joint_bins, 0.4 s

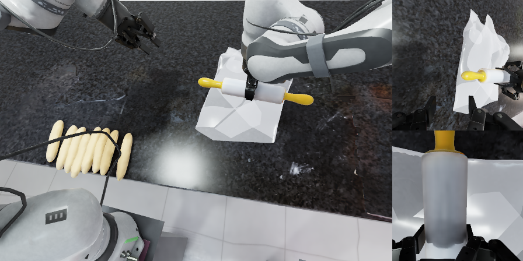R joints 159 -49 -124 -107 -50 126 151, 545 -6 69, -2 0 -100, -100 5 2, 59. L joints 30 10 -17 -120 -36 118 28, 553 314 223, 6 -57 -82, 8 -82 57, 50. Camera 78 -15 717, 39 22 -89, 24 -96 -13

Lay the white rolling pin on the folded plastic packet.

125 117 132 130 115 126 134 54 128 128 128 128 128 128 128 144
